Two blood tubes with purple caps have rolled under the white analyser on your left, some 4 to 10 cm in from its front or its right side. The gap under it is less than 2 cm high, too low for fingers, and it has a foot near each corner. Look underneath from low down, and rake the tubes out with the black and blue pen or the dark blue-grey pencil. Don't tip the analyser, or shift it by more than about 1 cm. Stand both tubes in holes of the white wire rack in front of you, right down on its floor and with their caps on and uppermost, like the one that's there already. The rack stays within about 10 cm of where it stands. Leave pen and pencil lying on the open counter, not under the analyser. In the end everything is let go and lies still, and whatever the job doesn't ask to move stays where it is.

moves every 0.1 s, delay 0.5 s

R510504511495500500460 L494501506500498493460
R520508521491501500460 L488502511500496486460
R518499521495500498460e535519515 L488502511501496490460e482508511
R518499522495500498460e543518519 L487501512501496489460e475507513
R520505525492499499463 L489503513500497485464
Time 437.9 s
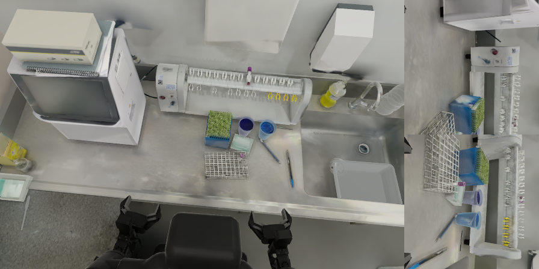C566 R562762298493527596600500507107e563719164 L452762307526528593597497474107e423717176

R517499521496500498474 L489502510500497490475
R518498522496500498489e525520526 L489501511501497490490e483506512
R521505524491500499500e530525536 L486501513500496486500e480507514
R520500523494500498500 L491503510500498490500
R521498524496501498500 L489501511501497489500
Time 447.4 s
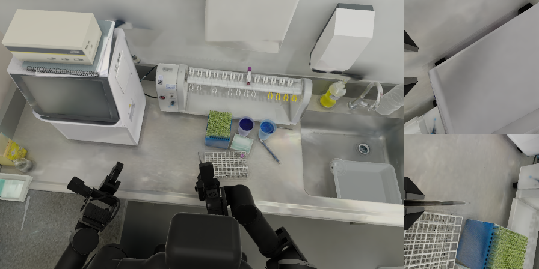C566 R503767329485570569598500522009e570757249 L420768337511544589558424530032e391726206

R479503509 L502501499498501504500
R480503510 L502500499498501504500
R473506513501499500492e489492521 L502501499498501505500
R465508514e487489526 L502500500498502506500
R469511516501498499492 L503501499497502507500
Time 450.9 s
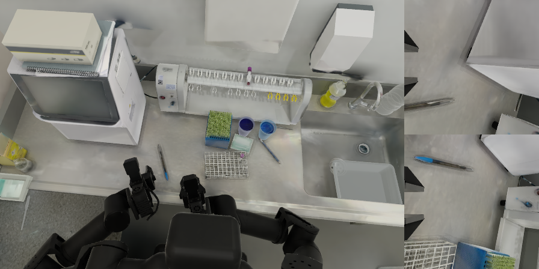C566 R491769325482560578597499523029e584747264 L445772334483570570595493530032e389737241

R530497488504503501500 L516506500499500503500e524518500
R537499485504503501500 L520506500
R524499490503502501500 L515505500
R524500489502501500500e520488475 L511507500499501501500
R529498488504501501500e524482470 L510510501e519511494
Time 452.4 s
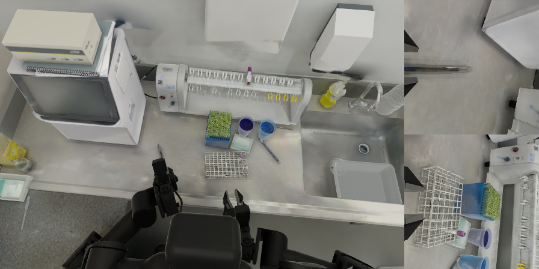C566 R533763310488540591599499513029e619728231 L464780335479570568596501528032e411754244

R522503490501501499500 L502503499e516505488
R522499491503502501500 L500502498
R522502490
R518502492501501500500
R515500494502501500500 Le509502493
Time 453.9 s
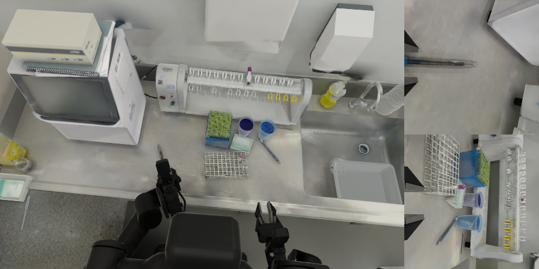C566 R560762299493528596600501507029e631702225 L466783335480571568596500529032e423758237

hold
hold
L499502499
L498505497
L498504497
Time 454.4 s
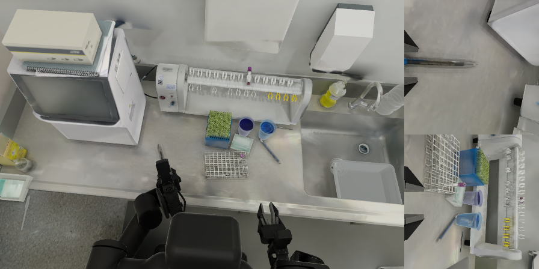C566 R562762298493527596600501507029e631701225 L466783335479571568596500529032e424758235

L499505496
L499505496
L499505497
L499505499
L500505499
L500506499e504500495
L500506499e504501495
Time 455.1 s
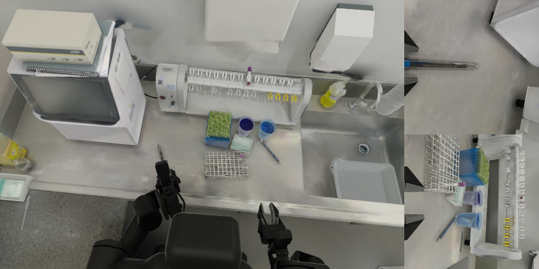C566 R562762298493527596600501507029e631701225 L465785334479571568596500529032e424758234

L500507499
L499507500
L500508499
L500500500500500500500
L500500500
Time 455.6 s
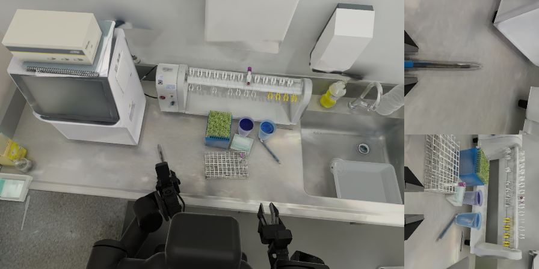C566 R562762298493527596600501507029e631701225 L465787334480570568596500529032e424758233

hold
hold
L500500500500500500469
L500500500500500500469
L500500500500500500480
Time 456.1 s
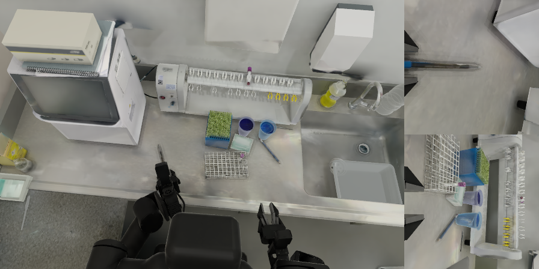C566 R562762298493527596600501507029e631701225 L465787335480570569596499529032e424758232

L500500500500500500492
L500500500500500500492
L500500500500500500492
hold
hold
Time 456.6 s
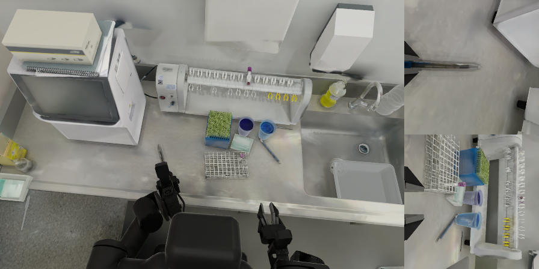C566 R562762298493527596600501507029e631701225 L465787335480570569596499529009e423757232

L491491494500502500492
L482481487500503500492
L472480485500504501492
L468485484500505501492
L467488485500505502492e473483477
L465491488500505502492e474481478
L463494492500505501492
L459495494500506502492
L460497498499506502492
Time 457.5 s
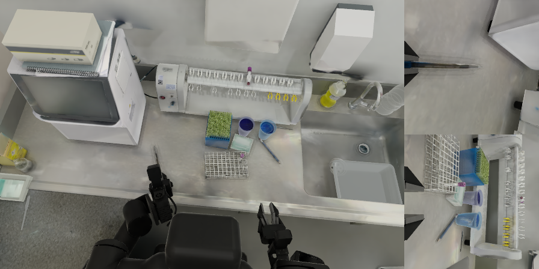C566 R562762298493527596600501507029e631701225 L458781330484570569597499524009e416754228

L459499501499505502492
L459500503500505502492
L473501501500503502492
L473502501500503502492
L469501503500505501492
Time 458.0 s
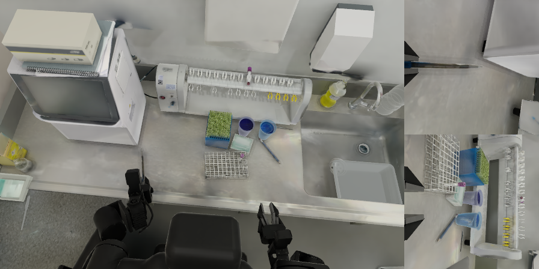C566 R562762298493527596600501507029e631701225 L442777325492571570599499512009e401743219

L458501504499505502492
L473501502499503502492
L472500503500502502492
L469500503500505501492
L458500505500505502492
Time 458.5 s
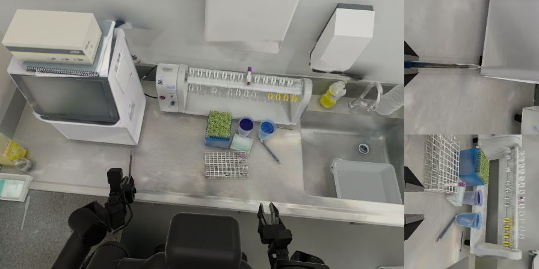C566 R562762298493527596600501507029e631701225 L428778326498571571600500503009e391732215

L473501502500503502492
L474501502500503502492
L470501503499505500492
L459500505500505501492
L474500503500503502492
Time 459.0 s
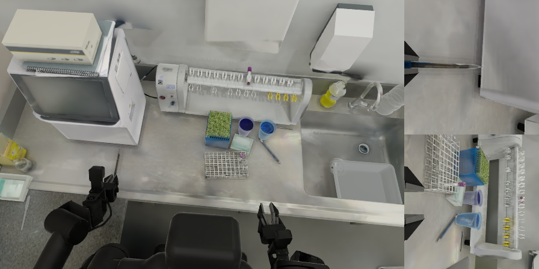C566 R562762298493527596600501507029e631701225 L412778328504571570600501494009e385723212

L475501502500503502492
L470500504500505501492
L460500505499505501492
L475500503500503501492
L475502505500502501492
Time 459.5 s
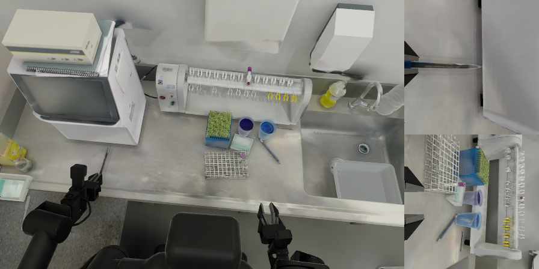C566 R562762298493527596600501507029e631701225 L398778329509572569599502486009e381716211

L472506506500504500492
L465506508500503502492
L479504505
L486506505
L487507507
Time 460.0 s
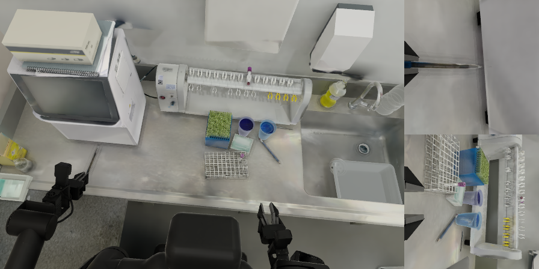C566 R562762298493527596600501507029e631701225 L384779330513572568598502479009e379711213

L485507507
L489505507
L491505506
L493504504500501500492
L494503504
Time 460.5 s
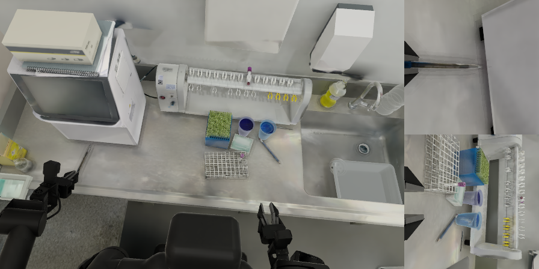C566 R562762298493527596600501507029e631701225 L373781332515573567597503475009e377710217

L495502504
L495503504
L495503504
L497502503
L499501502
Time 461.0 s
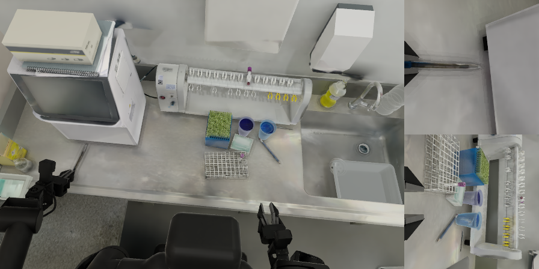C566 R562762298493527596600501507029e631701225 L368784334515573567597503475009e375710221

hold
hold
hold
L500501512500503501492
L500501523500505501492
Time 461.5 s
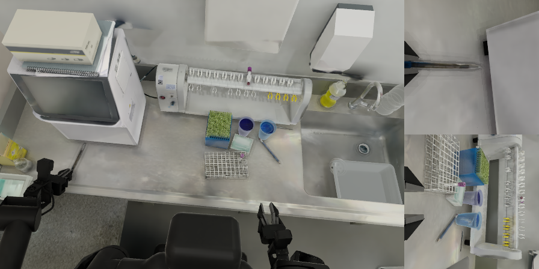C566 R562762298493527596600501507029e631701225 L365785336515573567597503475009e375710223

L501499532501506502492
L503498536501507502492
L505498537501509502492
L505497537501511502492
L505497537501512502492
L503496537502512503492
L502496531502511503492
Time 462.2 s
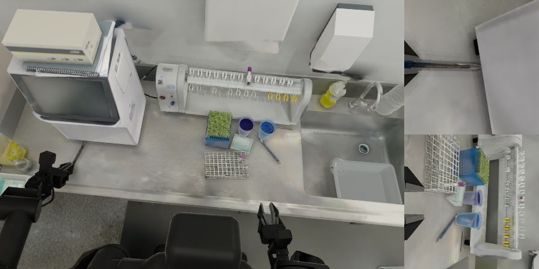C566 R562762298493527596600501507029e631701225 L365786344518573566595504469009e373709232

L504497526503511502492
L505497516504513501492
L504498508503514501492
L502498503503514501492
L502498502503514502492
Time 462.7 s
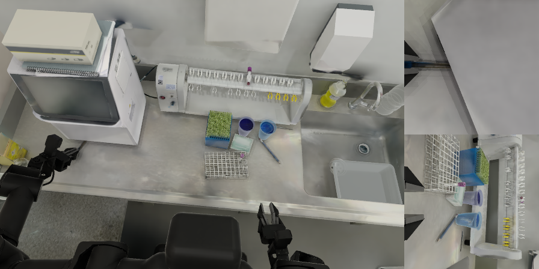C566 R562762298493527596600501507029e631701225 L367786360529574561586508450009e372707252

L505498501503512502492
L508498500502510501492
L515499496501506500492
L520499493501503500492
L521500485
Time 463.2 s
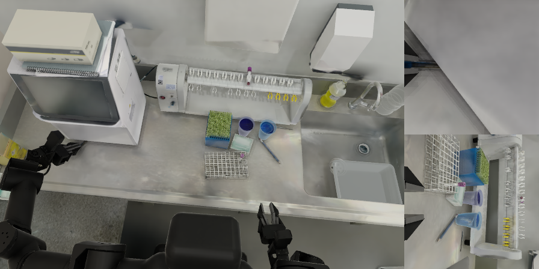C566 R562762298493527596600501507029e631701225 L368786364541573555570513430009e376715259

L518502480
L516503477
L515504476
L516505475
L516505474497501501492
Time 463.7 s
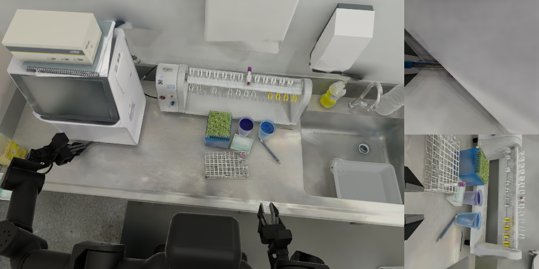C566 R562762298493527596600501507029e631701225 L375785363547571552561517423009e376714259

L517506473497501501492
L517506472497501502492e502440533
L520509468495498501492e507446532
L520509465494494501492
L520506468496491499492
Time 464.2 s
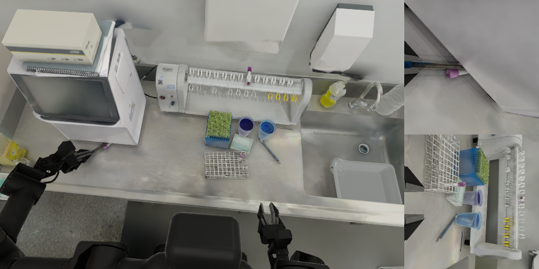C566 R562762298493527596600501507029e631701225 L383785354546571553562517423009e371701254

L522500474497490498492
L522500478498494499492
L522499480499498499492
L516499487500505500492
L511500492501511501492
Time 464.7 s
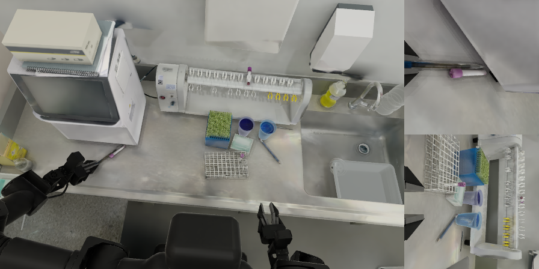C566 R562762298493527596600501507029e631701225 L391786343541573555568515428009e372678264

L504499499502515502492
L502499501503516502492
L500499505503516503492
L500500505503516502492
L499499507504517501492
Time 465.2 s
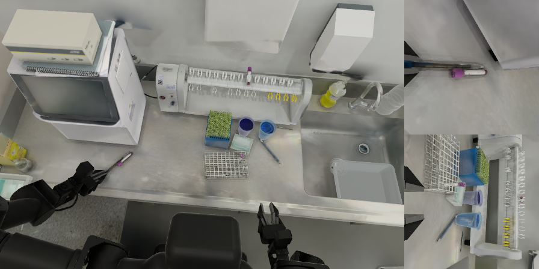C566 R562762298493527596600501507029e631701225 L401786334541573554570513430009e373671266

L499500508504516501492
L499499510504516501492
L499499511503516501492
L499499512503515500492
L496498514503512498492
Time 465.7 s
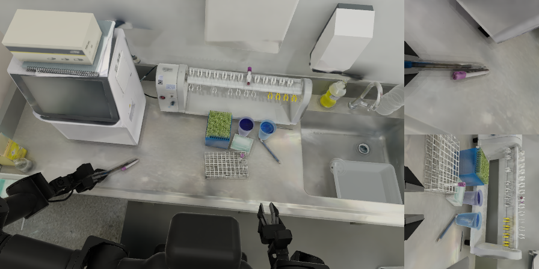C566 R562762298493527596600501507029e631701225 L401786334552574543545519413009e372677264

L502497519503513498492e517570494
L503498522503511498492
L504498514502502498492
L504497509501494499492
L503498499499489499492
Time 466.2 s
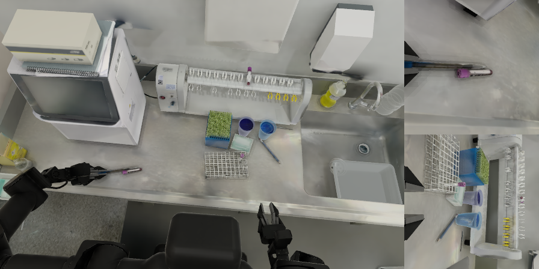C566 R562762298493527596600501507029e631701225 L401786335562574526514522403009e370697254

L502499496499485499492
L502502491497483499492
L503504488496483499492
L504507485495483499492
L504507485495481498492
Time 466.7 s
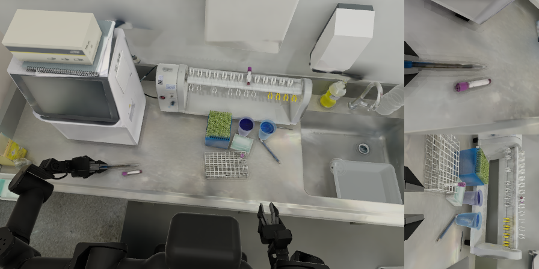C566 R562762298493527596600501507029e631701225 L401785342564572525510524404009e374713252

L505504484495480497492
L506500487497481497492
L507497489498482496492
L506498490498483496492
L505498493499489498492
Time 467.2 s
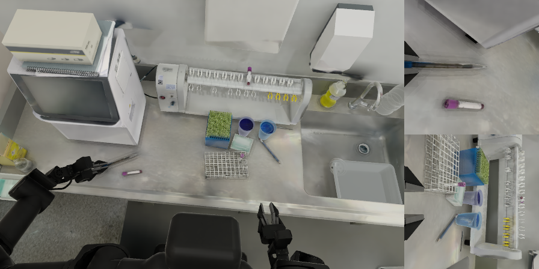C566 R562762298493527596600501507029e631701225 L402785341555572543541522411009e370700245

L504498494499489498492
L503498494498485497492
L504498495498489497492
L503498497499488497492
L501498499500483497492
